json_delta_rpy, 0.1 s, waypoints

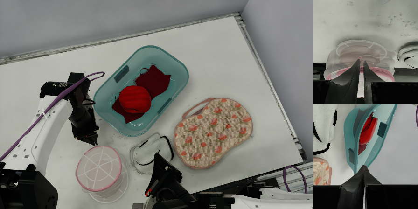R 189 -17 164, 71 42 -57, 39 44 81, 0. L 303 180 82, -23 0 -97, 9 -100 -2, 9. Camera 141 -3 792, 32 -8 -94, -25 -97 0

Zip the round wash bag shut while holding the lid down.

{"right": {"position": {"x": -0.2, "y": -0.2, "z": 0.0}, "rotation": {"roll": -0.2, "pitch": -0.2, "yaw": -0.3}}, "left": {"position": {"x": -3.9, "y": -0.4, "z": -2.5}, "rotation": {"roll": 0.3, "pitch": 0.5, "yaw": -0.5}, "grip": 0.00}}
